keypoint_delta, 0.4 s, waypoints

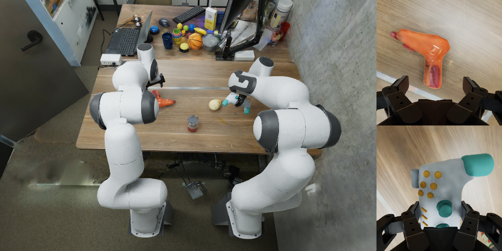R 296 978 672, -14 99 6, -39 0 -92, 59. L -207 1025 790, 0 100 1, -91 0 -41, 85. Camera 1156, 0 89 46, 100 -1 0

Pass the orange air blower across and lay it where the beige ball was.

R500500500484500463516500537 L504515509505500501498500494
